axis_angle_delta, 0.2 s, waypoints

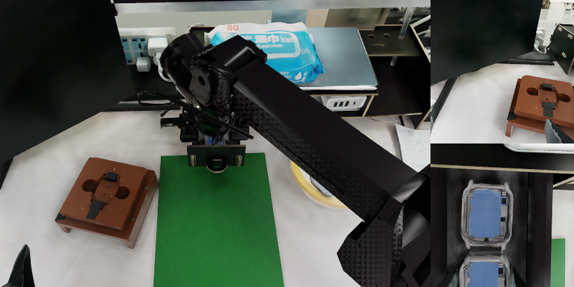R 477 0 84, 38 -3 -93, -2 -100 2, 37. L 249 298 146, 99 -4 -12, -4 -100 3, 88. Camera 72 19 604, 59 -3 -80, -5 -100 0

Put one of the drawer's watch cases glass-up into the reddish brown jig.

right position: 0.2 0.0 0.4; rotation: 0.34 -0.88 -0.34 0.8; gripper: 2.8
left position: 0.0 0.0 0.0; gripper: 8.4
